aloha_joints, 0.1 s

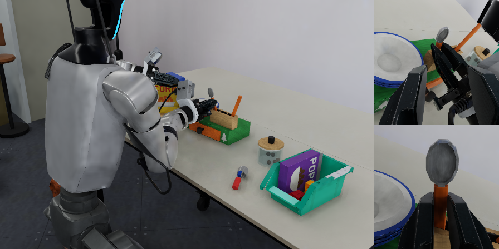R joints -35 1 36 6 -7 21 -41, 382 5 104, 100 3 7, 1 -93 37, 9. L joints -27 38 16 -26 -81 63 5, 314 88 160, 69 -69 -22, -54 -69 47, 33. Camera -430 -789 526, 61 68 -40, 75 -67 0
[-0.463, 0.662, 0.280, -0.452, -1.419, 1.104, 0.090, 0.40, -0.610, 0.012, 0.630, 0.102, -0.125, 0.367, -0.709, 0.11]

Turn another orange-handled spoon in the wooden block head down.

[-0.463, 0.662, 0.280, -0.452, -1.419, 1.104, 0.090, 0.40, -0.604, 0.016, 0.614, 0.097, -0.103, 0.341, -0.705, 0.00]
